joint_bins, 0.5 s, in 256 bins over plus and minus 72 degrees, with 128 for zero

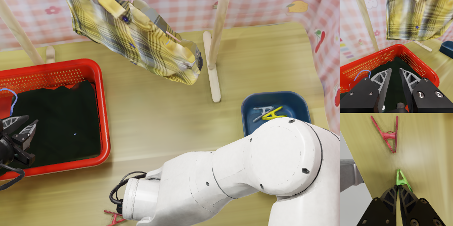R joints 14 -93 -47 -112 108 39 -16, 221 13 17, -1 -1 -100, 100 5 -1, 3. L joints 128 -63 -131 -137 -29 52 -30, 343 324 194, 79 -23 -58, -27 -96 2, 20. Camera 103 -35 1057, 35 7 -93, 20 -98 0

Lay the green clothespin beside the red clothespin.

131 129 130 126 129 129 129 55 128 128 128 128 128 128 128 61
